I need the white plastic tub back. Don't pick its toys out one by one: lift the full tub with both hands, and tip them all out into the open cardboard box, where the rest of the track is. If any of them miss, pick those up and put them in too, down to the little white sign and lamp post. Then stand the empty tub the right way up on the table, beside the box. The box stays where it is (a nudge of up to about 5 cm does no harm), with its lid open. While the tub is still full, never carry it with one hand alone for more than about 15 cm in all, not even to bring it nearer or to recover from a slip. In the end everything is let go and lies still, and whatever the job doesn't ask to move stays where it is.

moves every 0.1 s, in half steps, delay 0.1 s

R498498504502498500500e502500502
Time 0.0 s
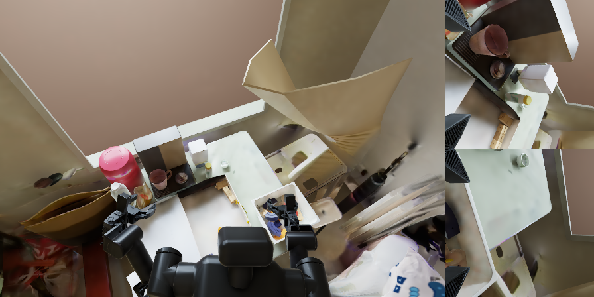C556 R573834397493558581600501508103e576795261 L407802380536557574590500456103e437795275

R493492514504492498500e512500507
R486486527508486495500e523498514
R477476540515478493500e532496523
R469474544517468489500e542494527
R467474544517462485500e552492534
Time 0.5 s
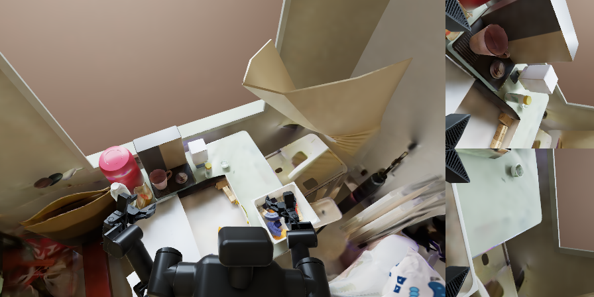C556 R569830403484551584598496521103e581794264 L407802380536557574590500456103e437795275

R461474541517458483500e559486539
R459478533518452479500e563482543
R464488519516446475500e567476545
R474502504512444471500e571468545
R489514489509442467500e573462546
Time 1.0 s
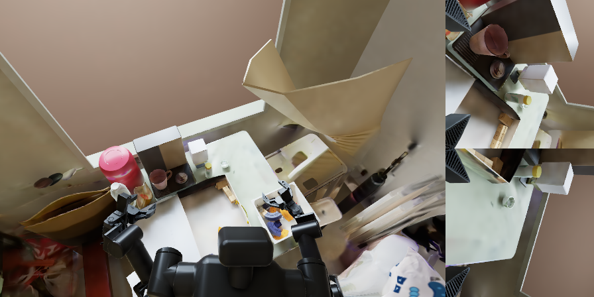C556 R558825410456544578577474558103e596789274 L407802380536557574590500456103e437795275

R506526470505440462500e571456543
R531538456501442460500e569450541
R557548442495442458500e567446537
R584552430489446455500e564442535
R610548424487450455500e558440528
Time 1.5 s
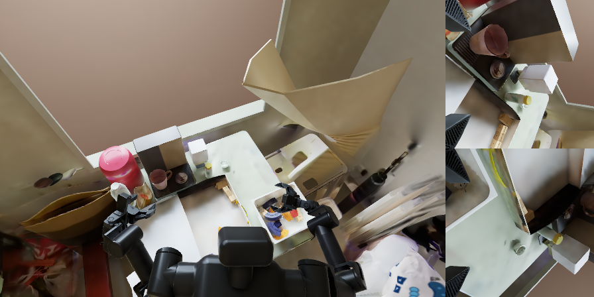C556 R563834397438563547523457587103e613778283 L407802380536557574590500456103e437795275

R628544419483454455500e552440524
R643534417481460456500e547440518
R645520419481466460500e541442513
R642512422481472464500e535448509
R630502432482478469500e530454504
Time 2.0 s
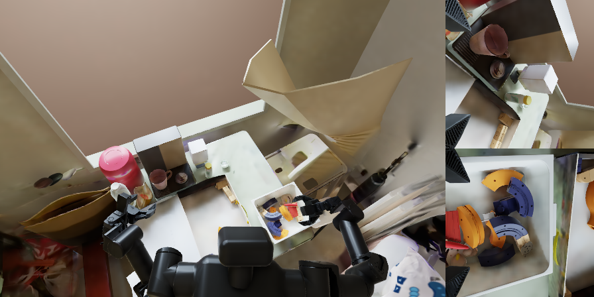C556 R596843375455588513473473592103e625764288 L407802380536557574590500456103e437795275

R609496442486484475500e522462502
R582494456489488481500e516472499
R548496474493494489500e508484501
R519496491e504494500
R504498498
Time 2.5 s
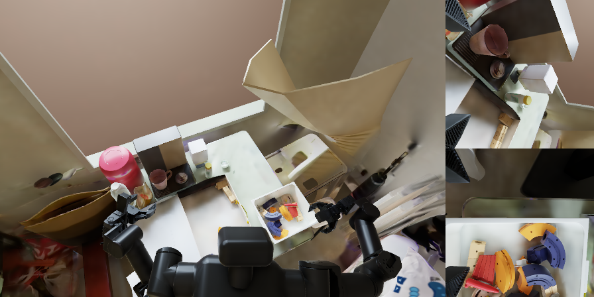C556 R617843363470595499459488590103e630756289 L407802380536557574590500456103e437795276

hold
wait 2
L506500506e500500502
L522502522502504496500e501500510
L547502544505510492500e504502520
L573500564507514488500e506502531
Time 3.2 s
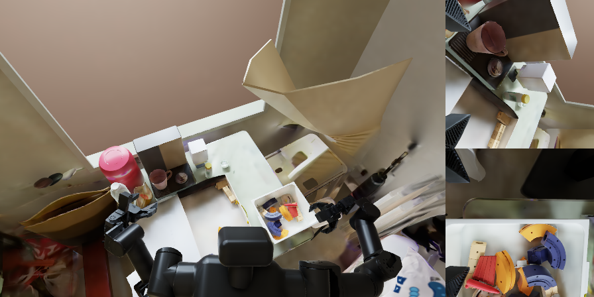C556 R617843363470595499459488590103e630756289 L410802382538556574589499455103e437796277

L600496582509518487500e507502541
L623496592511522485500e509500547
L647492597509526483500e510498555
L669490597507528481500e511496563
L690484593507530481500e515494567
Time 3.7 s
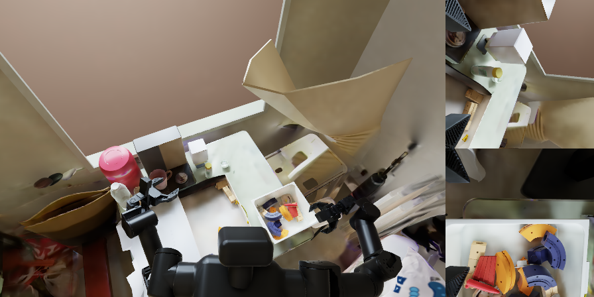C556 R617843363470595499459488590103e630756289 L440802404558543569579491439103e439795288

L707484580505530484500e517490567
L718482565503532486500e517486569
L725488543501532490500e517482569
L723498525498532494500e517480569
L716508504494532498500e519476570
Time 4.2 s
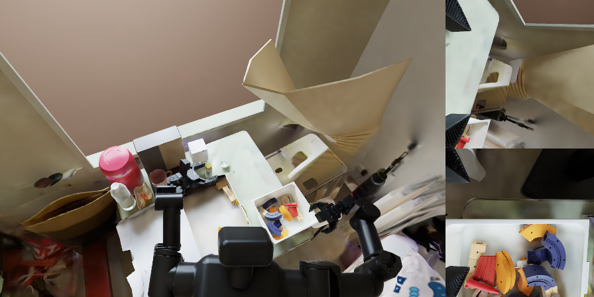C556 R617843363470595499459488590103e630756289 L493800420579533552559483421103e444792304

L701522489492528505500e519472568
L683536474493524512500e517470561
L659552462493522516500e516470557
L632568456491520519500e514468553
L601576458492516523500e512468551
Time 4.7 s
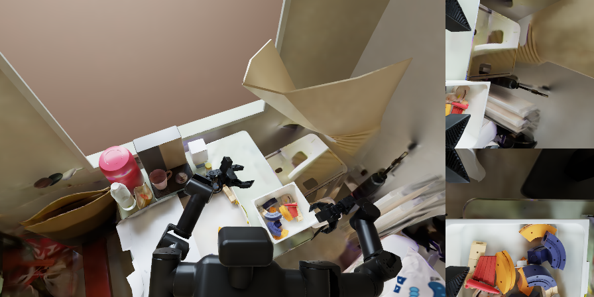C556 R617843363470595499459488590103e630756289 L540809415586541531542479412103e448786319

L573584459494512526500e511468545
L547588465496510528500e509470539
L524586474498506528500e507472535
L507576483498504526500e506476529
L493568487500502522500e504478524
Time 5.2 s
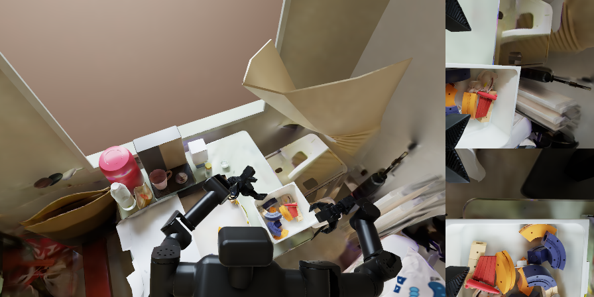C556 R617843363470595499459488590103e630756289 L555831405576561522539483410103e451779329

L488556493501500518500e501482518
L486542497501500516500e503486514
L490522501501500510500e503492508
L496508500e502496504
hold
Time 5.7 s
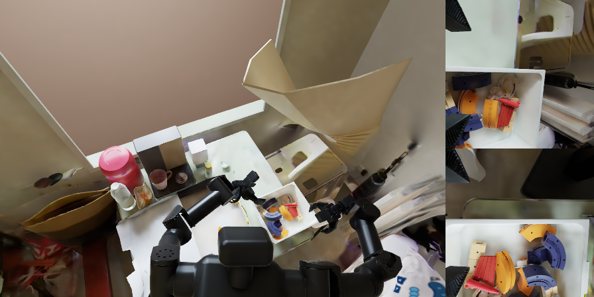C556 R617843363470595499459488590103e630756289 L553842404568570522541488410103e451776333

hold
hold
hold
R498512500500500500460 L500512504500500500460
R496524500500500498460 L504524504500500500460
R492530501500500500463 L506530500498500500464
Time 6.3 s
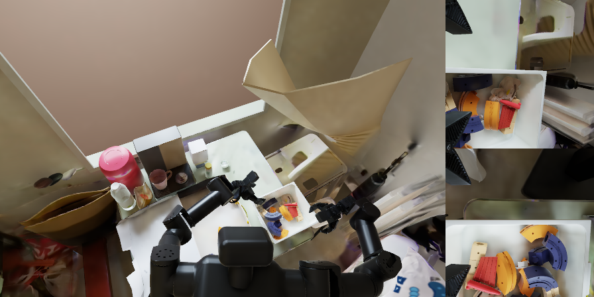C556 R617844363470596499459488590092e630756289 L553843405568570522541489410090e452776333

R494520502500500502477 L506516496498502500482
R494518502502500500473 L506518498500502500475
R494522504502500500479 L508520503500500500479
R492528497500500500484 L508526499500500500485e511490509
R494526500500500500494 L510522499500502500495e509488511
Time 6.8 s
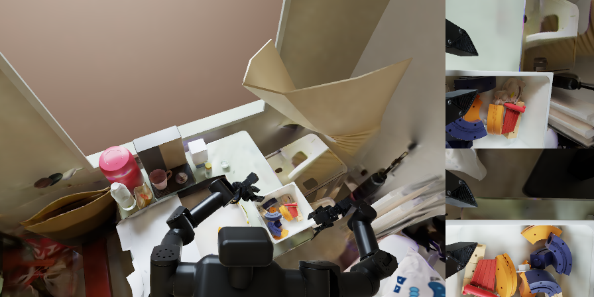C556 R617850363471596499459488590047e628759290 L554849405568570522541488410046e455776333

R494520502 L502520504
R494516502 L504512504
R494514502 L508510499
R496514502 L506512498
R494516502 L506514498
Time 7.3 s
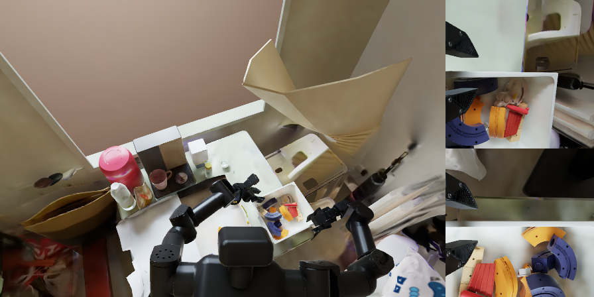C556 R616854363471596499459488590044e626761292 L555853406568570521541488409043e458774334

R494514502 L506512498
R494512502 L506510496
R496510502 L506508498
R496510502 L506510498e507490509
R496512502 L506510498e505490508
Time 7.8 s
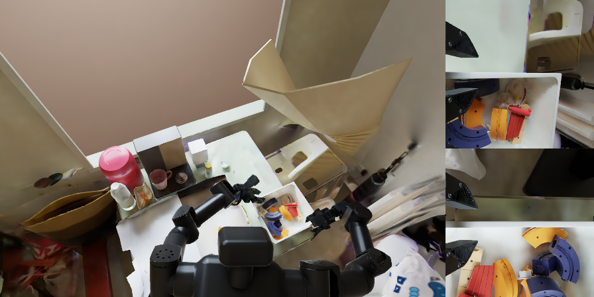C556 R616857363471596499459488590044e625762293 L555856405568570521541488410043e460774334

R496510502 L502506502
R496508502 L504504500
R496508502 L508506499
R494510502 L506508498
R494512502 L506508498
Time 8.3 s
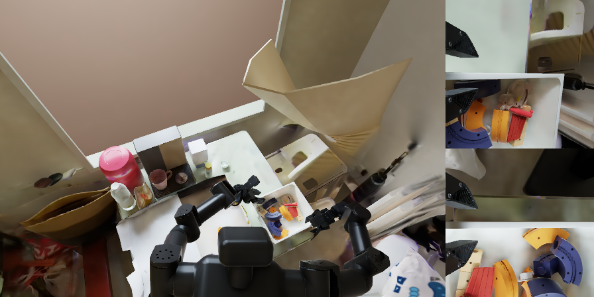C556 R616859363471596499459488590044e624763294 L556858406568570521541488409043e462773335

R496512502 L506508498
R496510502 L506508498
R496508502 L506506498
R496504502500500500460 L506502498500500500460
R496502502500500500460 L504500496500500500460
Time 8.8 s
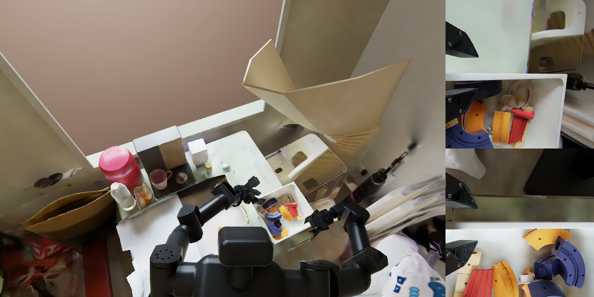C556 R615862363471596499459488590039e623764295 L556860406568570521541488410038e465773335

R496502502500500502466 L504500498500500500468
R496502502500498502485 L502500498500500500488e498494506
R498502498500498500491 L498502500500500500491e498494506
R496502498500500500491 L498502502500500500491
R496502498500500500491 L498502500500500500491
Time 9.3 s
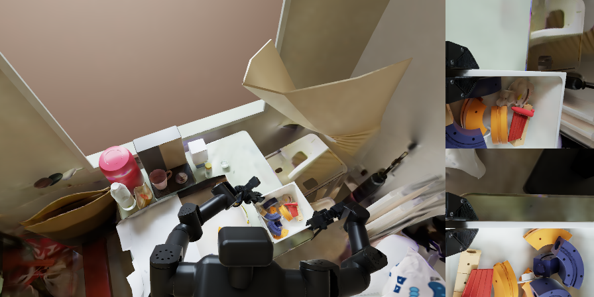C556 R615862364471596500459488590010e623764296 L557860406568570521540488409010e464772335

hold
hold
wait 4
R494480500498498502491 L496478502
R488460501 L492458501500498502491
R479434514 L481428513
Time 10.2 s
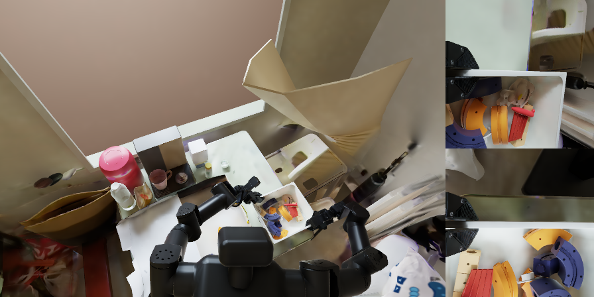C556 R614860363470595498459489590010e624763295 L556859405567571521541487410010e462772336

R472418522 L476406522
R462422529506496502491 L468408530506498496491
R460432531506496502491 L462416529506498496491
R473460518 L477448518
R489484509 L497474512
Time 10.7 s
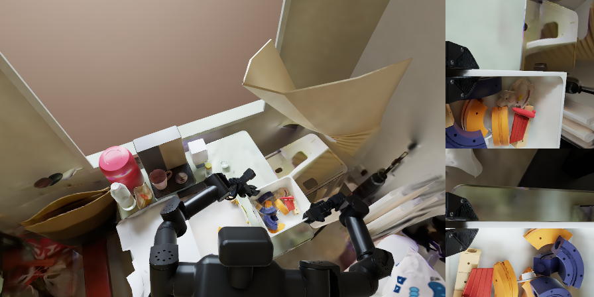C556 R607843368470595499457488590010e628759291 L547842409566571523542489410010e448769339

R502496502 L508488505
L508488505
L508488505
L508488505
L506490502
L506492502
L504494500
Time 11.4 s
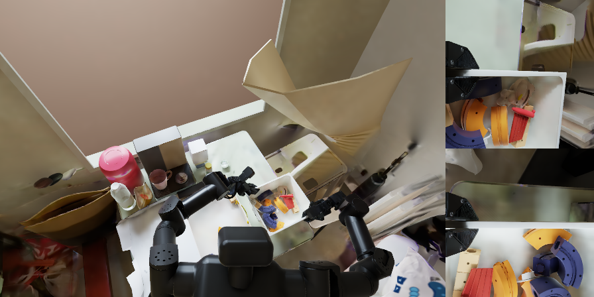C556 R606842369469595499457487589010e628759291 L547841410567571523542489410010e446768339

L504496500
hold
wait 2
R479478510502500498491 L479474508502498500491
R458454523504498498491 L458450519
R433438537510496499491 L433432531508498497491
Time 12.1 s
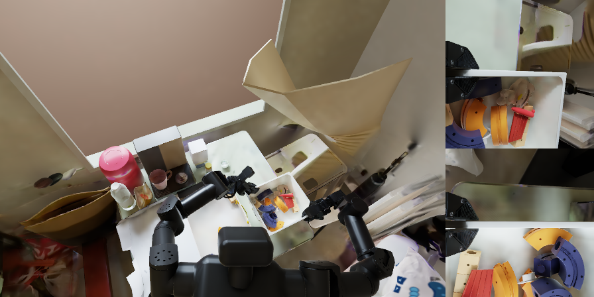C556 R604839370471596499457487589010e628759291 L545837410567570524543490410010e443768339

R422432546512496497491 L421426536512496495491
R439452536512496499491 L438448527508496497491
R460474523510496501491 L461472517506498498491
R473486514506498498491 L473486508506498498491
R471486514506498498491 L473486508
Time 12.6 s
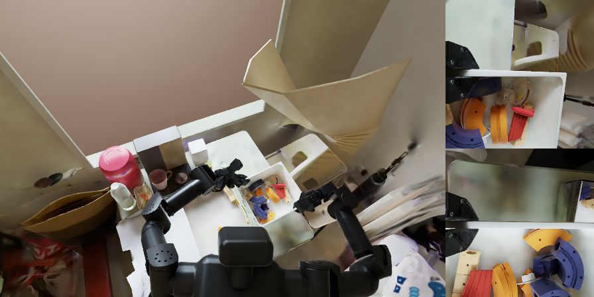C556 R592828377473596506455482587010e628759292 L532824417568566531544496410010e430764339

R471484514506498498491 L473486508504498498491
R471484514506498500491 L473486510504498498491
R471484514506498500491 L473488510506498498491
R471486514506498498491 L473488508506498498491
R471486516508498499491 L471488508506498498491
